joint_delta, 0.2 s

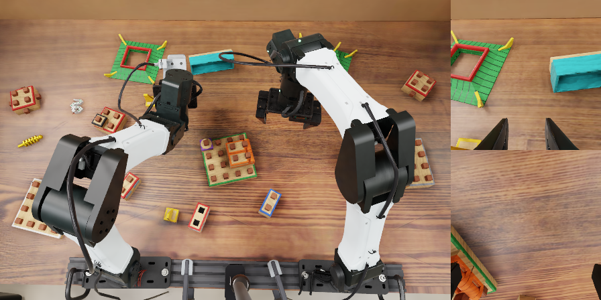R joints 20 119 100 -76 0 28, 356 -121 98, -9 -2 -100, -16 -99 3, 93. L joints -20 104 52 18 -24 -9, 466 158 108, 85 13 -50, 11 -99 -8, 26. Camera -7 14 837, 36 2 -93, 2 -100 -1

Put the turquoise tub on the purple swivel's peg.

R442469508493490515501 L456582482603433467499
